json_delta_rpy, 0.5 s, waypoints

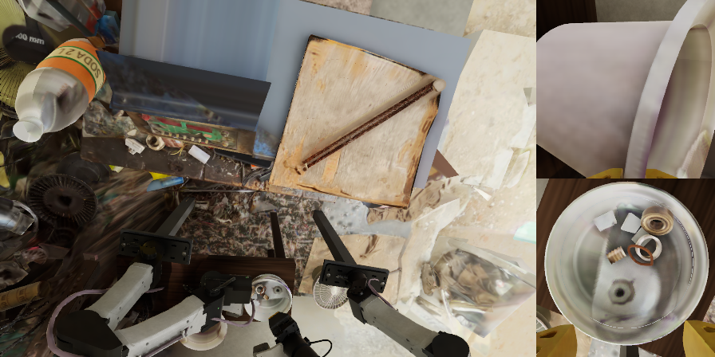R -134 -82 188, -22 34 -91, 85 53 -1, 46. L -134 126 153, -84 4 -55, -55 -4 83, 8. Camera 446 83 907, -21 -8 -97, 18 -98 4

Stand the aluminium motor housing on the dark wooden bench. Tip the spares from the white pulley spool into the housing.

{"right": {"position": {"x": -1.9, "y": 0.7, "z": -63.5}, "rotation": {"roll": -1.3, "pitch": -0.9, "yaw": -0.7}, "grip": 0.51}, "left": {"position": {"x": -3.5, "y": 11.9, "z": -51.6}, "rotation": {"roll": -2.9, "pitch": 1.5, "yaw": -6.1}, "grip": 0.00}}
